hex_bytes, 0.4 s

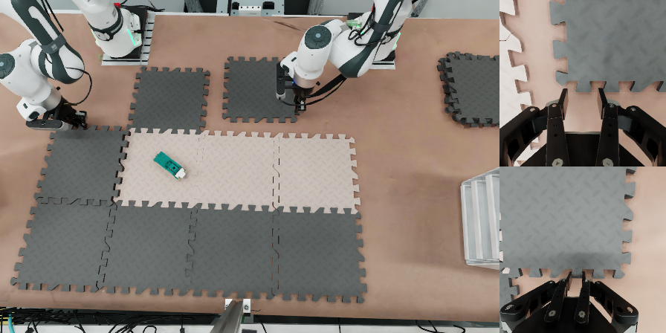R -648 1011 514, 5 100 0, -100 5 6, 26. L 168 983 577, -1 100 1, 1 -1 100, 42. Camera 1041, -1 95 32, 100 1 0

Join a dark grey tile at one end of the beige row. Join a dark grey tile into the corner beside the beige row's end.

800800800800800800FEB8047FC800800800800860
